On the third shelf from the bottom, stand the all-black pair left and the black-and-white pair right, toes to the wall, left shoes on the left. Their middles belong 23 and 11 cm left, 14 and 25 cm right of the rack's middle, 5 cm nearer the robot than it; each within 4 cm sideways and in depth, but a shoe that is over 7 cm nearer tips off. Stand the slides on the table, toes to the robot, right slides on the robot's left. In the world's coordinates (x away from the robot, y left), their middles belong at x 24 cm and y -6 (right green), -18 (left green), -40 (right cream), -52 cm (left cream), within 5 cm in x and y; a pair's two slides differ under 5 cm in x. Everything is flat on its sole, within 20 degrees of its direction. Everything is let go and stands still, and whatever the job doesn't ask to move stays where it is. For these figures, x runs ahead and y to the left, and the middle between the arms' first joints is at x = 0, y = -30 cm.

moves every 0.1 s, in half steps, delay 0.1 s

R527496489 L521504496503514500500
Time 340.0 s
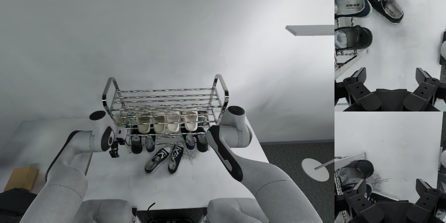C549 R573704357500600501500501400085e574620238 L423707354502600499502499400085e425621235

R555492477 L543506491506526502500
R553492476 L543506491504520501500
R547494477 L539508490504520501500
R550496476499500502500 L541508494506528499500
R550494479 L539508493506522499500
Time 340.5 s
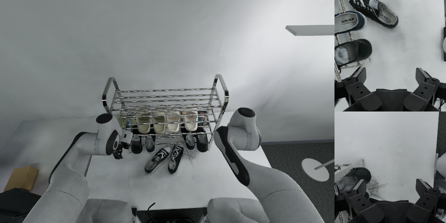C549 R584702352500600500499500400085e574622233 L432708352501600502482502402085e423623232

R552492478 L540506492506520499500
R550492476 L540506492507526501500
R546494478 L542508493504520501500
R549492478 L540508489504520501500
R553494476 L542506493506528499500
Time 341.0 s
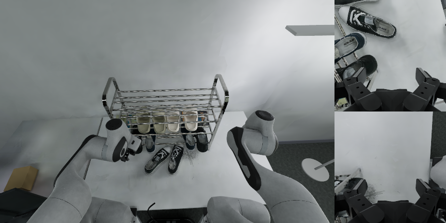C549 R597700347499600501499500400085e573625229 L442710350501600507462507408085e418625229

R549496478 L540506492506522499500
R550492476 L539508490504520501500
R550492476499498502500 L542508493506526502500
R549494478 L540506492506520499500
R549492478 L539508490506520499500
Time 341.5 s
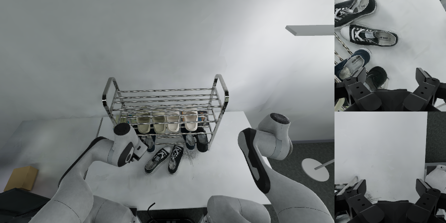C549 R610699341498600500499500400085e572626228 L453711348502599511442510419085e415625229

R552492478 L540506492506526499500
R547494477 L540506492504520501500
R547494477 L538508492504520501500
R541496482 L532508495504522501500
R548494479 L538508492504520501500
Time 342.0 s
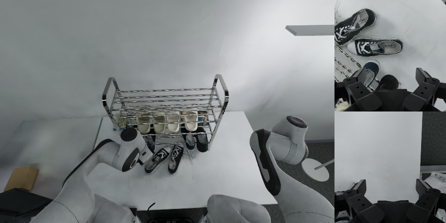C549 R622697336498600500500500400085e571626227 L462713346504599515427513433085e411626229

R529496487 L523506493503512500500
R519498492499500502500 L517502498501510498500
R520498491 L517504498501510498500
R527496489 L521504496503510500500
R523496491 L518504497502508501500
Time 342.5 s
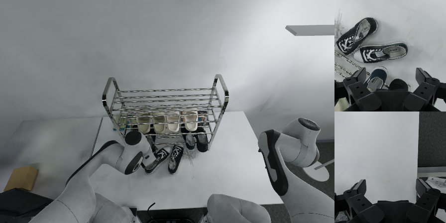C549 R629696332497600500499500400085e572626228 L468713344506598517419515443085e409625231

R516498493 L513504497502508501500
R516500493 L511502499500508500500
R516498493 L511502499501506498500
R516498493 L511504499501506498500
R512498494 L511504499
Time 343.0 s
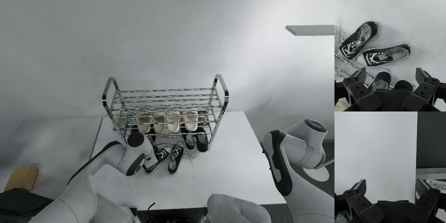C549 R633696331497600500499500400085e572626228 L471714343506598518416515448085e408625232

R507500495 L506502499
hold
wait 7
L521518494506512508500
L540534489513524519500
L554546485515528523500
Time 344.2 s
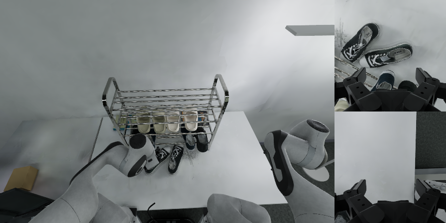C549 R634696330497600500499500400085e572625229 L474716343504598520412513455085e409624233

L549542491515526520500
L545540498512526520500
L550544499511526522500
L553546505506528521500
L551546510503528518500
